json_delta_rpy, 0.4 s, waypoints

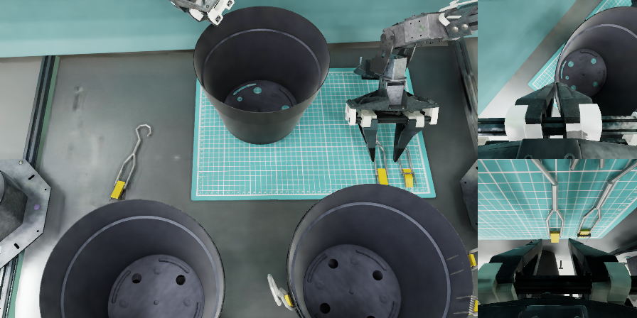R 98 -241 40, -63 1 -77, -2 -100 0, 38. L 300 68 179, 13 -41 -90, -71 -67 21, 1. Camera -275 16 767, 45 1 -89, -1 -100 -2

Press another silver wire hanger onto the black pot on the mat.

{"right": {"position": {"x": 1.1, "y": 1.7, "z": -22.6}, "rotation": {"roll": 0.0, "pitch": 0.3, "yaw": -0.5}, "grip": 0.69}, "left": {"position": {"x": -0.6, "y": -0.1, "z": 0.1}, "rotation": {"roll": 0.1, "pitch": 0.0, "yaw": -0.1}, "grip": 0.00}}
